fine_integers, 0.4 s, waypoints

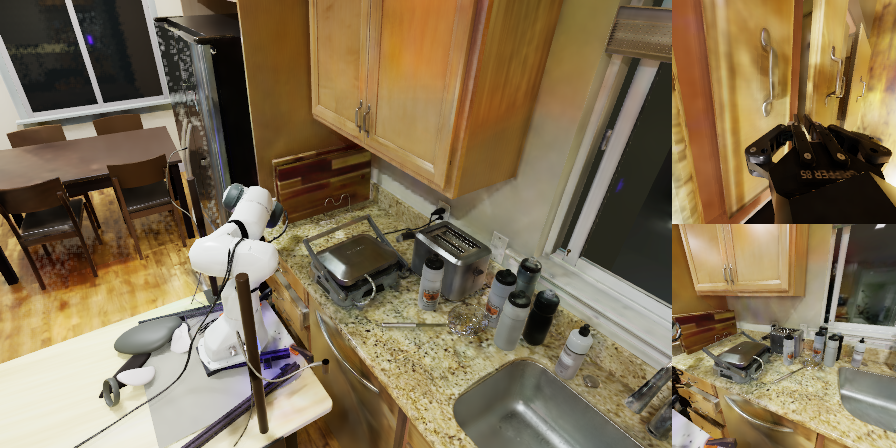R 295 544 -167, 73 -18 -66, -68 -1 -74, 12. Camera -223 -925 1085, 44 72 -54, 85 -52 0
29485,54396,-16697,-17184,18392,-9519,1162

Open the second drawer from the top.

25466,50730,-20352,-17288,18804,-9157,1542
